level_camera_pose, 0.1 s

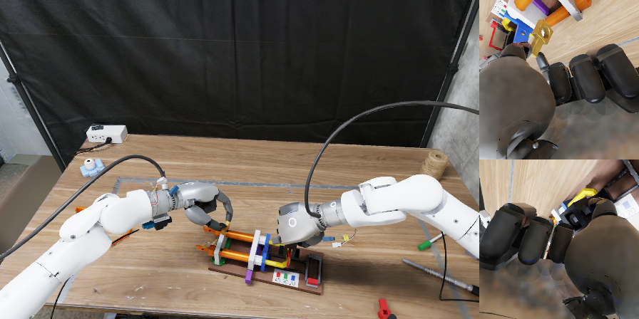R 143 710 492, 13 82 55, 97 0 -22, 28, tips -72 -144 230, -70 -182 231, -31 -138 134, -12 -143 127, 7 -146 125. L -24 665 511, 50 84 -19, 34 1 94, 10, tips -47 161 216, -49 180 218, -18 147 127, 0 152 117, 17 159 112. Camera 836, 1 66 75, 100 -1 0
R536677373513582555597500478028t500500500i500500500m500500500r500500500l500500500 L494666378550584481534501594010t500500500i500500500m500500500r500500500l500500500

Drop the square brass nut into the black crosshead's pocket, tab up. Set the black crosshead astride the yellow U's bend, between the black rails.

R536677373513582555597500477000 L501664380561576477522511597000
